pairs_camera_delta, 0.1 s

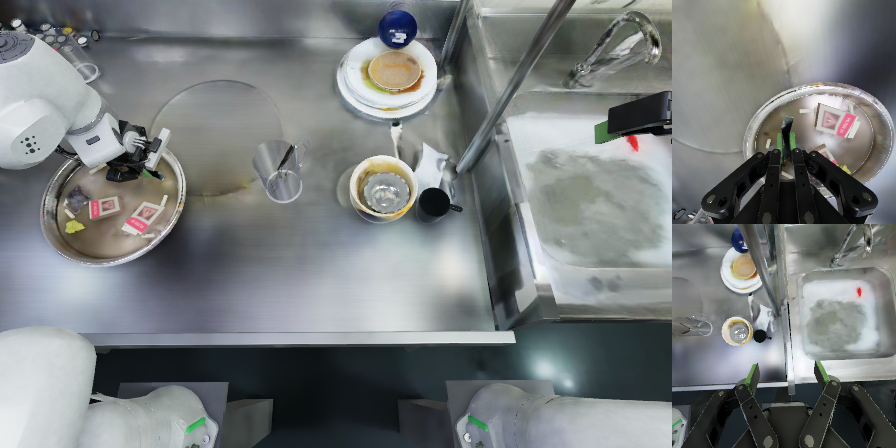R 362 -109 407, -1 -4 100, 100 2 1, 88. L -427 -121 759, 1 32 95, -22 93 -31, 12. Camera 699, 0 -43 -90

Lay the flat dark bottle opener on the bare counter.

R: grip=+1 | L: position x=-3 y=+4 z=-7 rotation rx=-0.8 ry=-1.2 rz=+0.4 grip=-12
